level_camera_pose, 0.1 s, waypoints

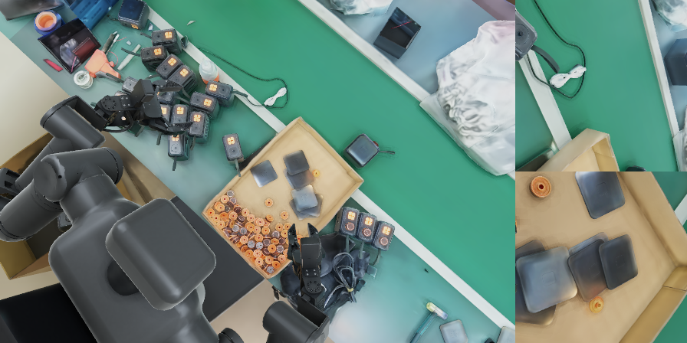R 132 1059 -11, -2 75 66, 100 -2 4, 38. L -191 985 339, 78 57 26, 33 -1 -95, 108. Camera 1209, 0 99 15, 100 0 0
R533765247498575566600498504038 L452746335578557526533499405108

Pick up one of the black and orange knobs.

R519776260483582554595500530038
